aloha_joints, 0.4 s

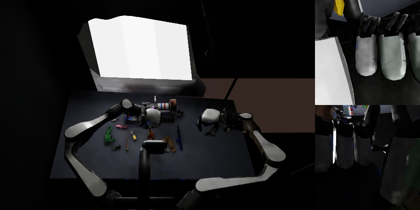R joints -36 -35 75 -74 61 23, 351 -274 174, -51 49 -71, -70 -72 0, 22, tips 29 98 70, 32 50 73, 19 75 5, 35 73 -7, 50 72 -24. L joints 11 -78 81 118 -53 -28, 408 24 117, -47 -2 -88, 6 -100 -1, 11, tips 39 -96 65, 37 -58 67, 19 -76 8, 34 -74 -5, 46 -74 -24. Camera -130 -3 1137, 57 -1 -82, 0 -100 2
[0.194, -1.357, 1.422, 2.060, -0.923, -0.485, 0.11, 0.039, -0.096, 0.065, 0.037, -0.058, 0.067, 0.019, -0.076, 0.008, 0.034, -0.074, -0.005, 0.046, -0.074, -0.024, -0.633, -0.620, 1.309, -1.297, 1.068, 0.408, 0.23, 0.029, 0.098, 0.070, 0.032, 0.050, 0.073, 0.019, 0.075, 0.005, 0.035, 0.073, -0.007, 0.050, 0.072, -0.024]

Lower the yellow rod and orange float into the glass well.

[0.163, -1.335, 1.399, 2.076, -0.924, -0.514, 0.00, 0.039, -0.096, 0.065, 0.037, -0.058, 0.067, 0.019, -0.076, 0.008, 0.034, -0.073, -0.005, 0.046, -0.074, -0.024, -0.633, -0.620, 1.309, -1.297, 1.068, 0.408, 0.30, 0.029, 0.098, 0.069, 0.032, 0.051, 0.073, 0.019, 0.075, 0.005, 0.035, 0.073, -0.007, 0.050, 0.072, -0.024]
